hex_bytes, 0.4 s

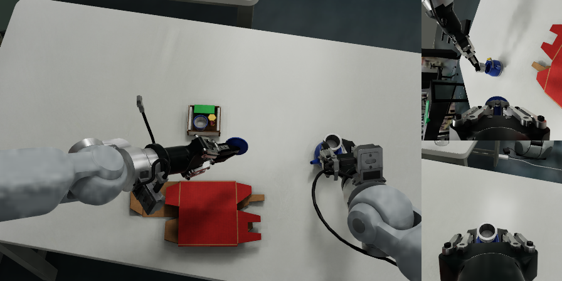R 246 1117 459, -7 70 71, 99 0 10, 37. L 46 1085 429, 78 52 34, -42 84 -34, 10. Camera 1204, 0 92 38, 100 0 0

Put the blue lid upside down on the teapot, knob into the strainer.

76980688E800800800B357E282F7D1854877A32FFF
